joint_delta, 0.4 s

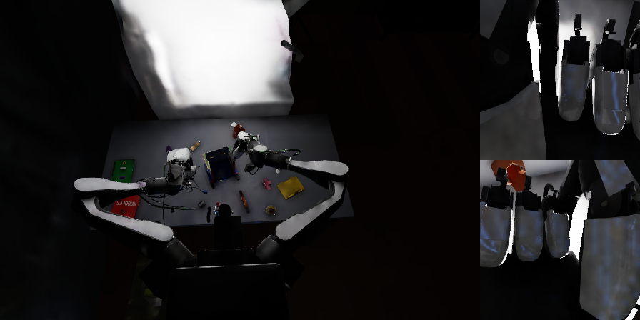R joints -16 -67 53 -66 -44 56, 442 -33 139, 2 87 -50, -94 19 29, 0, tips 40 85 66, 40 61 72, 24 76 9, 40 74 -4, 55 73 -17. L joints 31 -52 34 -89 -59 116, 393 151 109, 17 -68 -72, 97 24 -1, 15, tips 33 -91 71, 32 -49 73, 19 -71 12, 33 -72 -1, 47 -71 -13. Camera -169 -33 1194, 48 -3 -88, -4 -100 1

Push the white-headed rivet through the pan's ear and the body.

R458502503479511517500i500500500 L485484486472444502485t500500500
